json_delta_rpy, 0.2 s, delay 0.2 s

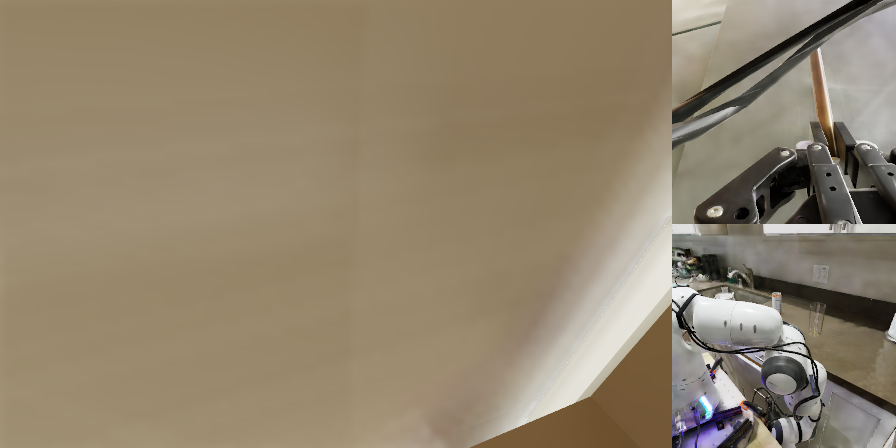R 297 19 -353, 35 93 -12, 24 3 97, 13. Camera 294 -947 997, 14 81 -58, 99 -17 0

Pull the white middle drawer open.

{"arm": {"position": {"x": -1.0, "y": 0.0, "z": 0.0}, "rotation": {"roll": 0.0, "pitch": -0.2, "yaw": 0.3}, "grip": 0.00}}
